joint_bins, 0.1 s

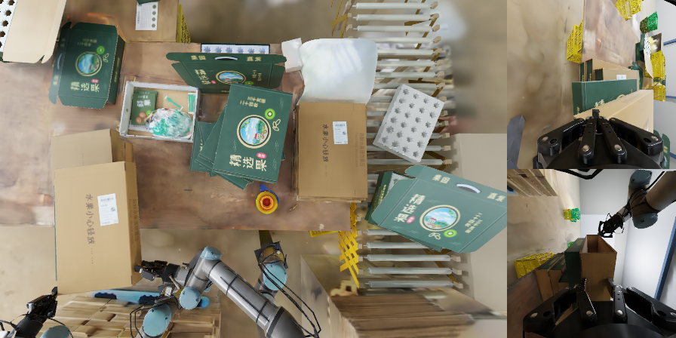R joints 134 -93 121 -29 78 -89, 287 237 326, 55 83 3, -1 -3 100, 49. L joints 132 -110 118 -120 -123 143, 319 581 358, 61 -18 -77, 74 -22 64, 0. Camera 448 -354 1225, 8 -3 -100, -34 -94 0

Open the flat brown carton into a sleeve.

128 128 128 128 128 128 139 128 128 128 128 128 128 1
